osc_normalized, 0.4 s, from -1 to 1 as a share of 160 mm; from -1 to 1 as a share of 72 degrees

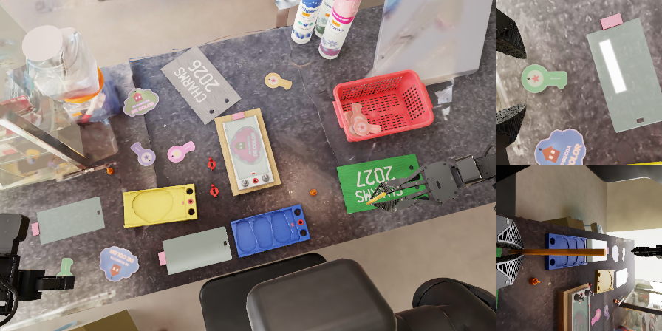R 229 -255 104, 1 87 -49, 100 -1 0, 6. L 240 484 54, 1 0 -100, -26 -97 0, 58. Camera 166 54 931, 25 -6 -97, -25 -97 0

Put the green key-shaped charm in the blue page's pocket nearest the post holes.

[0.000, 0.000, 0.000, 0.000, 0.000, 0.000, 1.00, -0.004, 0.008, 0.000, 0.002, 0.002, 0.002, -0.23]
